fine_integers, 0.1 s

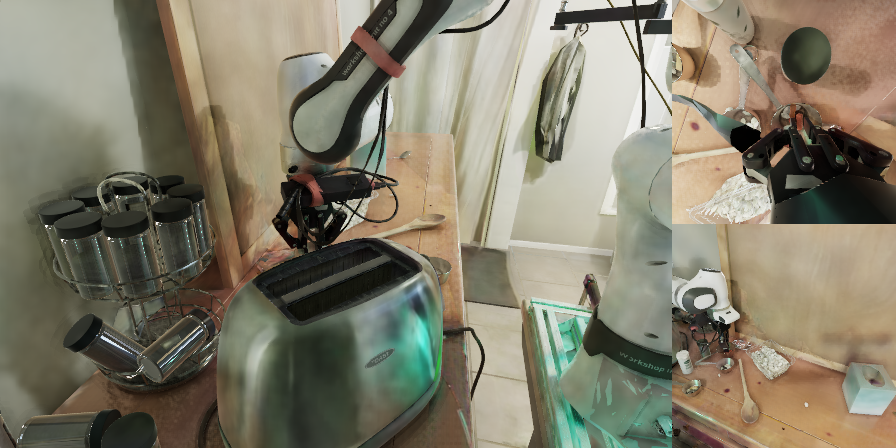R 504 -73 34, 0 0 -100, 80 60 0, 21. Camera 262 518 405, 28 -86 -43, -95 -31 -2
50419,-7347,3440,-14078,-28035,-17,2121

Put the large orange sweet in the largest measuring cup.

50560,-7522,3525,-14130,-27998,-15,2164
